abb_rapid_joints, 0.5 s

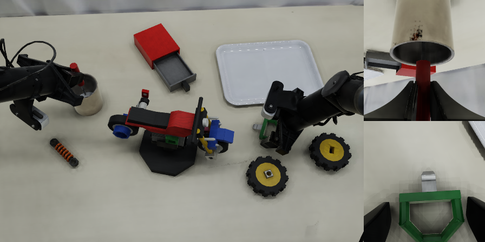R joints 1 112 -57 37 38 -96, 350 -230 21, 14 35 -93, 92 -40 -1, 74. L joints 6 105 -57 -80 32 -71, 435 211 123, 58 -49 -65, 65 76 0, 15. Camera -6 20 737, 47 -5 -88, -4 -100 4
T_ROB_R: MoveAbsJ [0.5,111.8,-57.1,36.8,38.4,-96.4], vmax, fine, tool0;
T_ROB_R: g_MoveTo 73.6;
T_ROB_L: MoveAbsJ [5.8,105.3,-57.0,-80.2,32.2,-70.6], vmax, fine, tool0;
T_ROB_L: g_MoveTo 14.5;

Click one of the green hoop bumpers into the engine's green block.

T_ROB_R: MoveAbsJ [0.8,112.2,-57.2,37.8,37.4,-97.8], vmax, fine, tool0;
T_ROB_R: g_MoveTo 33.8;
T_ROB_L: MoveAbsJ [5.7,107.1,-55.0,-85.8,31.0,-63.6], vmax, fine, tool0;
T_ROB_L: g_MoveTo 0.0;
